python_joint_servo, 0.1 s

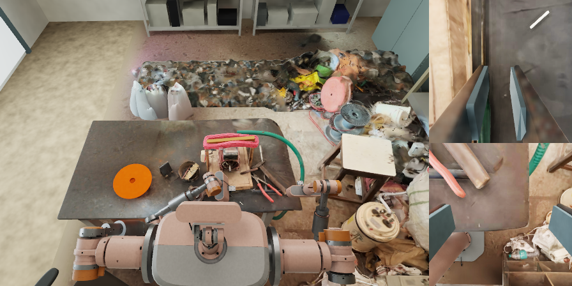R joints 110 -75 -80 -120 18 124 -2, 368 -405 114, 30 1 -96, 2 -100 -1, 78. L joints -108 -108 151 -89 -10 91 23, 396 -64 49, 12 -34 -93, -99 -3 -12, 17. Camera -164 -36 1345, 57 4 -82, 2 -100 -3
right.servo_j([1.912, -1.311, -1.394, -2.088, 0.308, 2.159, -0.031])
right.gripper.move(0.078)
left.servo_j([-1.890, -1.883, 2.636, -1.549, -0.171, 1.597, 0.409])
left.gripper.move(0.017)

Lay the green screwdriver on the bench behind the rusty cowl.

left.servo_j([-1.951, -1.880, 2.659, -1.499, -0.240, 1.580, 0.378])
